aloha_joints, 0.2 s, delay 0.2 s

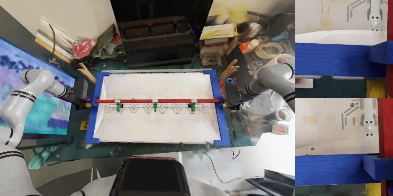R joints 39 70 -116 -62 -110 -85 99, 352 -415 76, -1 -8 -100, 100 -2 -1, 20. L joints -38 -70 115 54 104 82 -98, 351 417 70, -1 1 -100, -100 -2 1, 20. Camera 146 -4 750, 35 6 -94, 2 -100 -6
[-0.666, -1.216, 2.015, 0.940, 1.808, 1.439, -1.706, 0.31, 0.678, 1.220, -2.019, -1.073, -1.911, -1.478, 1.734, 0.31]

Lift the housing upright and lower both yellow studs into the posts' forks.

[-0.413, -1.013, 1.846, 1.440, 1.786, 1.325, -1.909, 0.00, 0.441, 1.029, -1.847, -1.550, -1.907, -1.387, 1.932, 0.00]
